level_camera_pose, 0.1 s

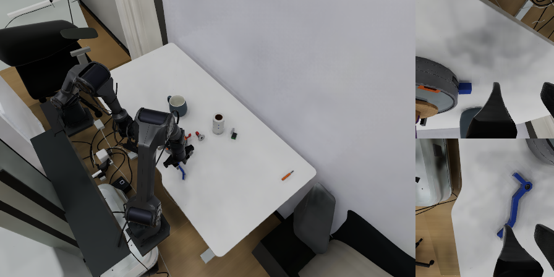R -118 1032 539, 1 100 -4, 77 2 63, 31. L -296 1045 704, 7 87 49, -92 -13 37, 51. Camera 1095, 0 84 55, 100 0 0
R470758385501600496577502563031 L426761426507587549408487537051

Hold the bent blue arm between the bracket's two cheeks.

R470764387500600497578502562032 L426761426507587549408487537052
